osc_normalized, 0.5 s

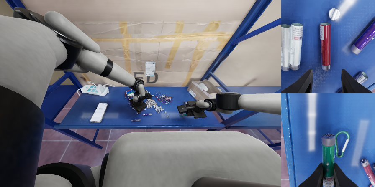R 315 -258 56, 11 4 -99, 99 6 11, 11. L 360 74 43, 0 1 -100, -77 -63 -1, 32. Base. Camera 67 59 532, 68 -1 -73, -1 -100 0

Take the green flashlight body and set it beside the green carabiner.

[-0.059, -0.076, -0.268, -0.055, 0.189, -0.063, 0.88, -0.004, 0.001, -0.005, -0.001, 0.004, 0.000, 0.25, 0.000, 0.000, -0.001]
